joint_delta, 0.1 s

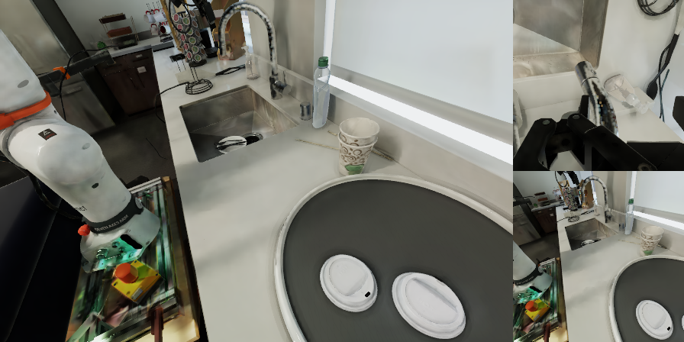R joints 34 2 10 -105 14 137 31, 485 501 339, 22 48 -85, -12 88 46, 79. Camera 276 -495 435, 20 71 -67, 91 -39 -15

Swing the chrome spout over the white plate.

R480566487573497484467499
